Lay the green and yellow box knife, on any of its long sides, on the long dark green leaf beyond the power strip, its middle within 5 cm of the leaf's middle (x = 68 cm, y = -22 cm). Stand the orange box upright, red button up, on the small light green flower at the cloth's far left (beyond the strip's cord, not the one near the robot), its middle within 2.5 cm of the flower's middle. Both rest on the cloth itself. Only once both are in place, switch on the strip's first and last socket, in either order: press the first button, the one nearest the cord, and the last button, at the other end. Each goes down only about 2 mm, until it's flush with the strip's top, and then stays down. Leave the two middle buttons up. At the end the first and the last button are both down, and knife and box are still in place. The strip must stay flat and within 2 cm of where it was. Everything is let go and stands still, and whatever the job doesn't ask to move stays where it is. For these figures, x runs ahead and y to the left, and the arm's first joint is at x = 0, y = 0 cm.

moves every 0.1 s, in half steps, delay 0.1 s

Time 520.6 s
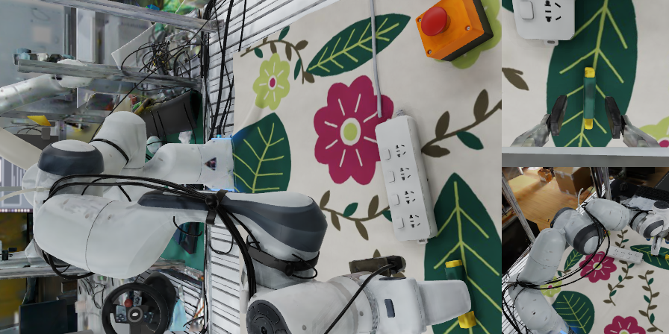C533 R400653206500600500598500521045e301534241

R406486579500502502482
R408486577500502502482
R416484571500502502483
R429482554502502500486
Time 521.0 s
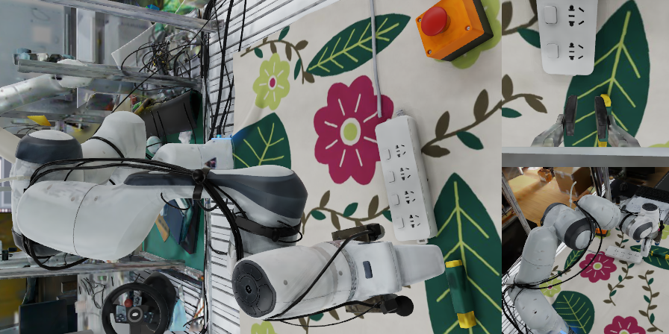C533 R391654216499600499598501522017e296527245

R436484547502502500489
R442486541502504500493
R446488537
R452488537
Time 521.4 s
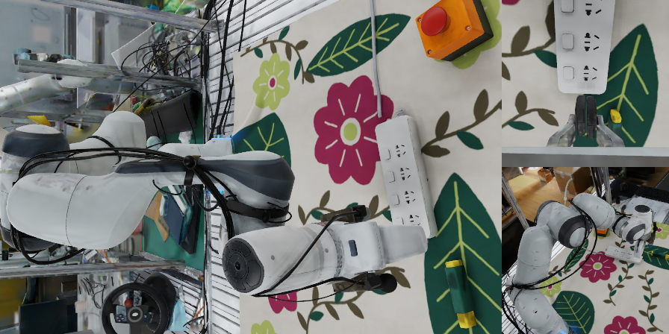C533 R385654222499600500598501521000e293523247

R458488532
R463492528
R467496524
R469498520
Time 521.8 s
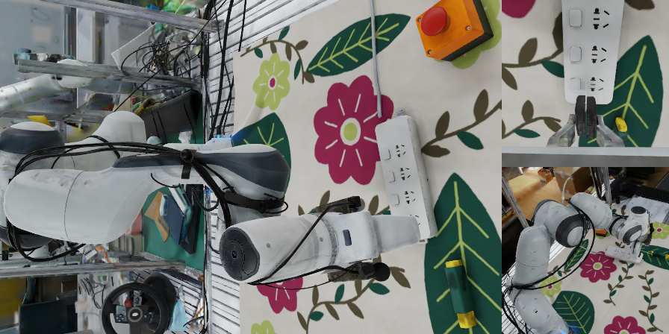C533 R382655225499600500598501521000e292522248

R469502520
R473498517
R475496515
R479492513
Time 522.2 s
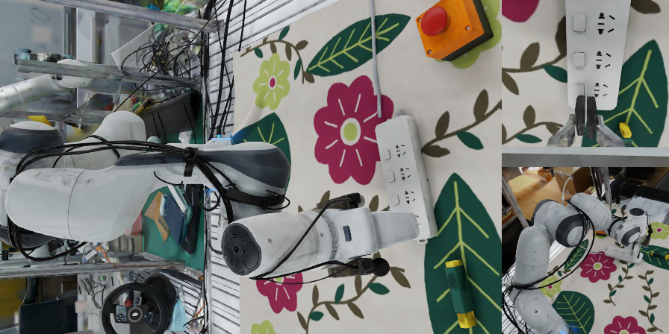C533 R381656226499600500598501521000e292521249

R481490513
R481488513
R481488513
R481488511
R481488511
R481488511
R481488511
R481488511
R483488511
